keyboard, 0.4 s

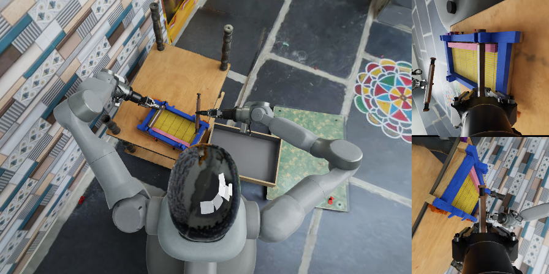R -18 1033 522, -93 31 19, -36 -87 -34, 18. L -207 1109 581, 75 65 -8, -61 74 30, 18. Camera 1533, 2 93 36, 100 -2 0

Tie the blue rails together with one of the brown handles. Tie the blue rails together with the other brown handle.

R> a19 f4 s15 k10 e11 l5 x18 L> x18
